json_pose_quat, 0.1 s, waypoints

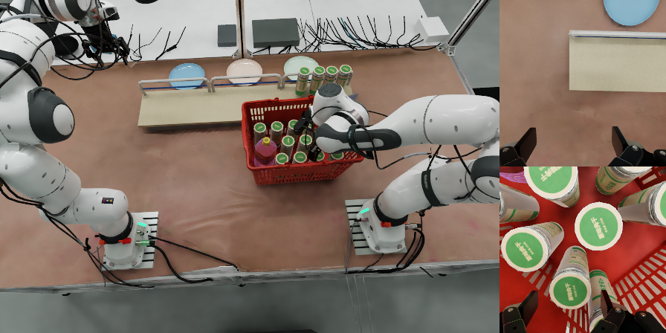R 228 -283 171, -8 -9 -99, 75 -66 0, 77. L 549 496 398, -9 0 -100, 1 -100 0, 89. Camera -293 11 1165, 44 -1 -90, -6 -100 -2
{"right": {"position": [0.228, -0.283, 0.171], "rotation": [0.024, 0.910, 0.410, -0.056], "gripper": 0.077}, "left": {"position": [0.549, 0.496, 0.398], "rotation": [0.001, -0.999, -0.007, 0.047], "gripper": 0.089}}

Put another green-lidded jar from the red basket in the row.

{"right": {"position": [0.229, -0.282, 0.162], "rotation": [0.024, 0.908, 0.414, -0.059], "gripper": 0.076}}
